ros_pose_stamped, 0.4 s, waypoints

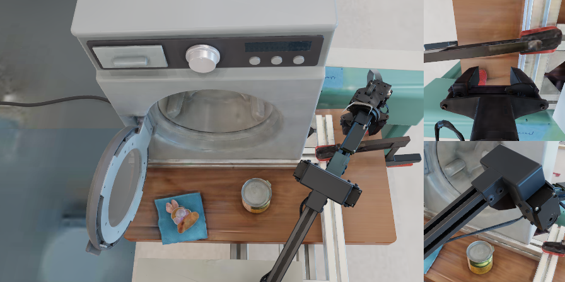R 421 -240 68, -4 0 -100, -3 100 0, 48. Camera 0 -1 923, 41 10 -91, 5 -99 -9
pose: {position: {x: 0.4208, y: -0.2396, z: 0.0681}, orientation: {x: 0.015, y: -1.000, z: -0.002, w: 0.018}}
gripper: {position: 0.0480}

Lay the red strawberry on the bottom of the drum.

pose: {position: {x: 0.4406, y: -0.2646, z: 0.0674}, orientation: {x: -0.179, y: -0.977, z: 0.037, w: -0.109}}
gripper: {position: 0.0486}
